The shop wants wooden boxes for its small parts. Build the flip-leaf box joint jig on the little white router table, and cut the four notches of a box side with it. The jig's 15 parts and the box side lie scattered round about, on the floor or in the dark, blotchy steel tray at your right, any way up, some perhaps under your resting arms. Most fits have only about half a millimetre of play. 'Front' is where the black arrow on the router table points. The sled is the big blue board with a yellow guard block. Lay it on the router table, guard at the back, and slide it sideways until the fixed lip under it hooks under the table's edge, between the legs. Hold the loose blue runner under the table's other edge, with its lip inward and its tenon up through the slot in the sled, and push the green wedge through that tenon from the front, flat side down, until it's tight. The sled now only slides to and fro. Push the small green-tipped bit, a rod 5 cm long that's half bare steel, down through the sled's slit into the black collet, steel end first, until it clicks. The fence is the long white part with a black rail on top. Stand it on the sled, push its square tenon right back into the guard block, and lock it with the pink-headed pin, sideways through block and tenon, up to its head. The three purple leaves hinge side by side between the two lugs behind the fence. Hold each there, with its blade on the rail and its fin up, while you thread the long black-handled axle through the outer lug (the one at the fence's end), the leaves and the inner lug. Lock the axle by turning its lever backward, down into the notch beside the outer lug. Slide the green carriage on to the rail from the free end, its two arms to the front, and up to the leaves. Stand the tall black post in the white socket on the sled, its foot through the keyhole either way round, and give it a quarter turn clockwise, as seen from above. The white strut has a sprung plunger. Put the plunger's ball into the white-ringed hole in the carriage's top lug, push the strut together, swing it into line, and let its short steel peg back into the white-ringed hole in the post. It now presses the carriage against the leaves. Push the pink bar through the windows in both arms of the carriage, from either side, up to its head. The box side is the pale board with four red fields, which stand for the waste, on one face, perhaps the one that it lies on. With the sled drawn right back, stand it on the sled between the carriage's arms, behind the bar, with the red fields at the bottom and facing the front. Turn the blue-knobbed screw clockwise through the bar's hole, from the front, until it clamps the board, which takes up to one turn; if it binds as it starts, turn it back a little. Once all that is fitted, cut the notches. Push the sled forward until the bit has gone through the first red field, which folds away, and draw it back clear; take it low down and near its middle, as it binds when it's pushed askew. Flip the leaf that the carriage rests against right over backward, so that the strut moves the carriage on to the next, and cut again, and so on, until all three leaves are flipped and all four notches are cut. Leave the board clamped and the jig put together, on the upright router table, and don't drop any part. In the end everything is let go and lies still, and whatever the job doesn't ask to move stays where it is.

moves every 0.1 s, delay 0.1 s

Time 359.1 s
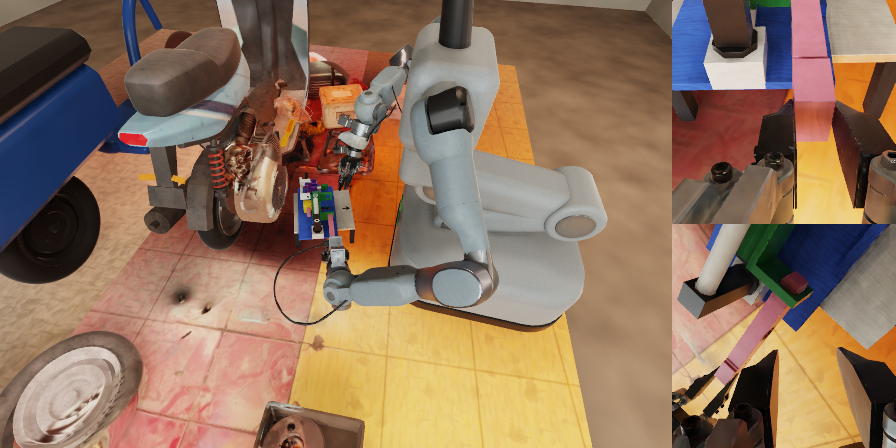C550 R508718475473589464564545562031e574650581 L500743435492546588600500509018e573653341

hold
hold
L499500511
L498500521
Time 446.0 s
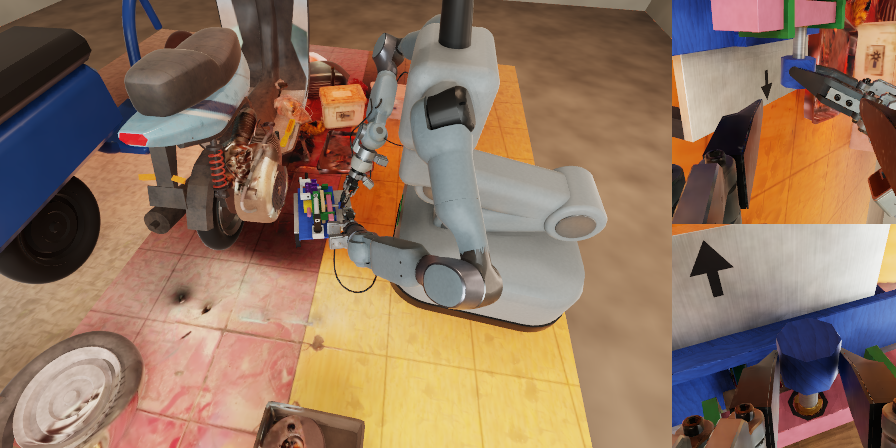C550 R507745481461584461508461408030e558638584 L509731458482547587496412547048e567644333

R498499500481500498490
R497500501482500499490
R498500501482500499490
R498500501482499499490
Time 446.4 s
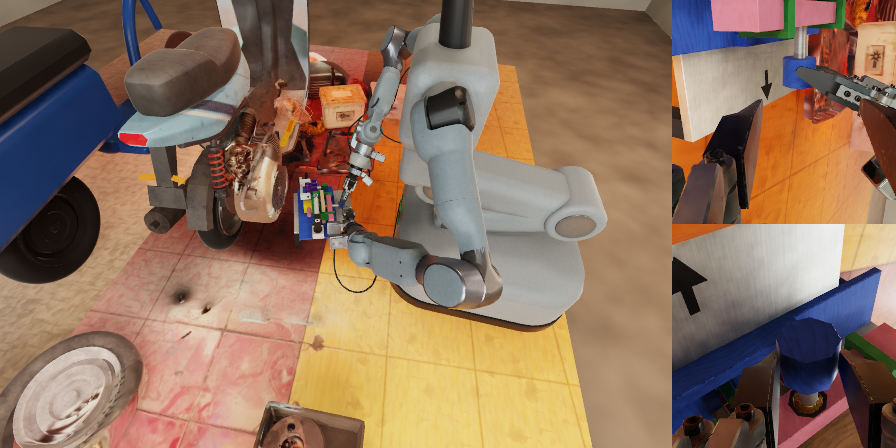C550 R507745480463570440506437423029e566634588 L509731458482547587496412547048e567644333

R498500501482499499490
R500500500500500500490
R500500500500500500490
R500497498496500500490
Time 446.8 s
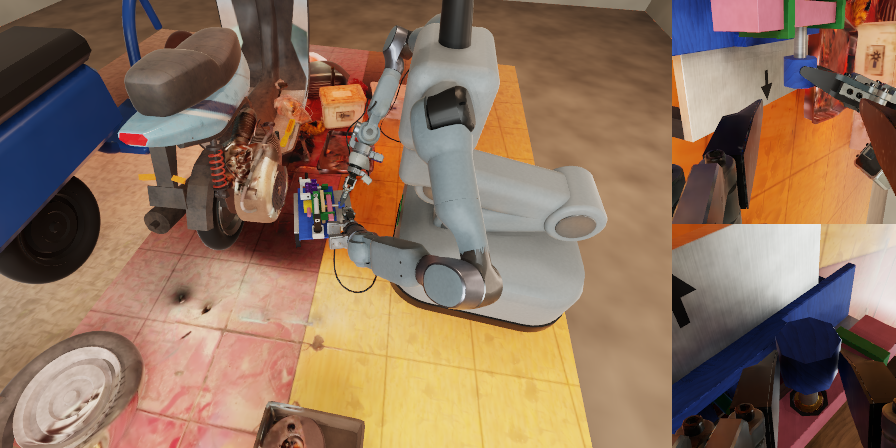C550 R507745480463563432506429430030e568634589 L509731458482547587496412547048e567644333

hold
hold
hold
R500499499500499500518
R500499499500499500518
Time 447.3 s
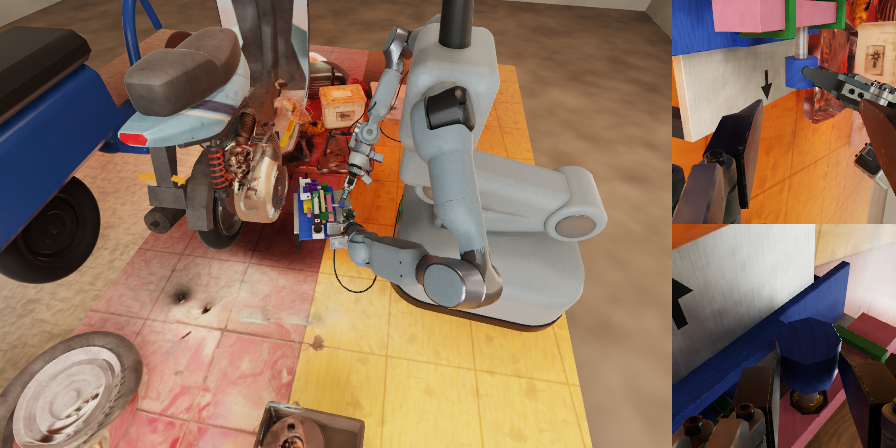C550 R507745480463562431506427432030e568634589 L509731458482547587496412547048e567644333

R499499499500500500516
R498498500499500501505
R498498500
hold
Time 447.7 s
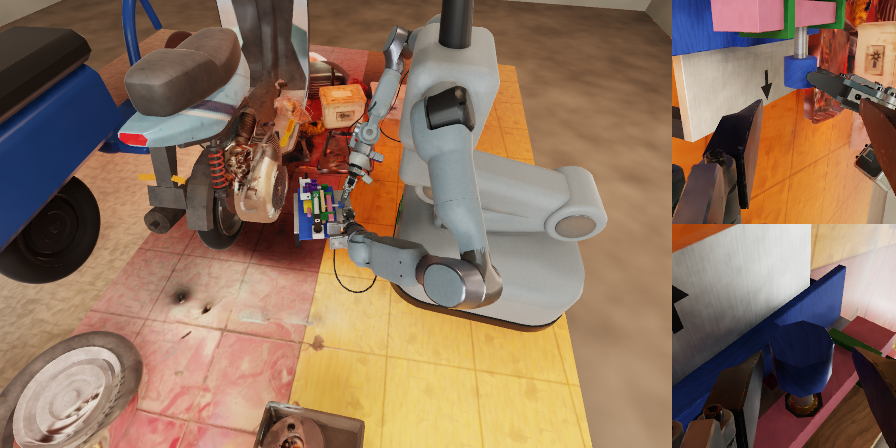C550 R507744480464561430507427432046e568634589 L509731458482547587496412547048e567644333

hold
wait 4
R506489512
R512478524
R510484516
